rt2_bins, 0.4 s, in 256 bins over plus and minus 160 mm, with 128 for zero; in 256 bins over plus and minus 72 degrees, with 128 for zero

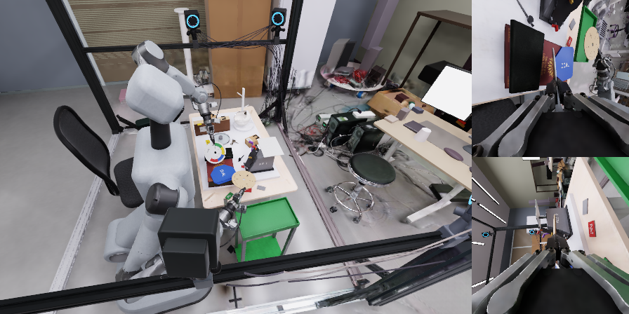R 343 24 112, 68 73 -8, -10 -2 -100, 3. L 230 357 184, 11 -57 -81, 16 -80 58, 3. Camera 126 -650 1070, 17 68 -71, 97 -23 1

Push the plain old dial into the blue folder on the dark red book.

0 121 118 102 130 118 120 255 128 128 128 128 128 128 255
